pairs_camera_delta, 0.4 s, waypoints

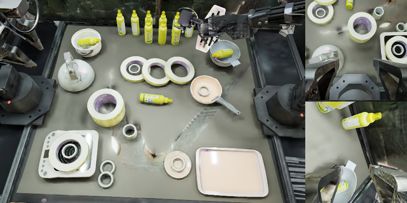R 217 -264 834, 17 -25 95, 34 -89 -29, 43. L -313 -125 588, 50 46 73, -2 85 -53, 55. Camera 730, 2 -48 -88

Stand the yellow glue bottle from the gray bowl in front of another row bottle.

R: position x=+48 y=+22 z=+6 rotation rx=-29.1 ry=+4.3 rz=-34.6 grip=+2 | L: position x=+0 y=+0 z=+0 rotation rx=+0.0 ry=-0.1 rz=+0.0
